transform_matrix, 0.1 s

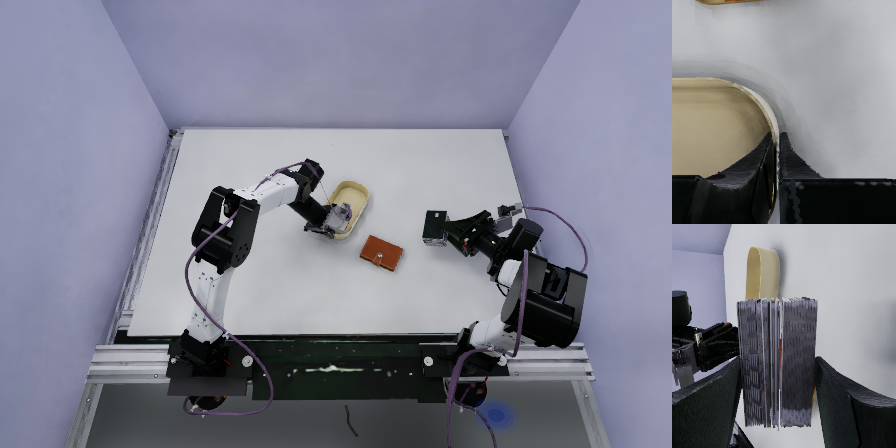R 321 -291 98, 80 52 -29, -7 -39 -92, 47. L 344 14 23, -25 -67 -70, -88 46 -12, 3. Camera -164 13 953, 50 -1 -86, 0 -100 1
right matrix: 0.589 -0.074 0.804 0.321 -0.759 -0.392 0.520 -0.291 0.277 -0.917 -0.287 0.098; gripper: 0.047
left matrix: -0.397 -0.882 -0.252 0.344 -0.588 0.456 -0.669 0.014 0.705 -0.117 -0.699 0.023; gripper: 0.003

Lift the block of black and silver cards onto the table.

right matrix: 0.574 -0.027 0.818 0.313 -0.775 -0.342 0.532 -0.300 0.265 -0.939 -0.217 0.071; gripper: 0.001
left matrix: -0.384 -0.884 -0.267 0.341 -0.598 0.459 -0.657 0.016 0.703 -0.093 -0.705 0.020; gripper: 0.000
